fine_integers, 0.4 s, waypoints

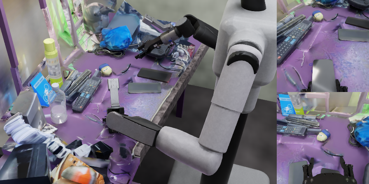R 462 -215 137, 79 13 -60, 17 -98 1, 70. L 445 133 14, 34 -65 -69, -89 -46 0, 66. Camera 27 1017 930, 26 -74 -62, -94 -34 0
46202,-21534,13742,-27388,-2470,-13697,7040,44518,13255,1376,21897,-13225,9449,6574

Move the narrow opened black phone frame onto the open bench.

46202,-21534,13742,-27388,-2470,-13697,7040,44483,13267,2063,21923,-13171,9486,5164
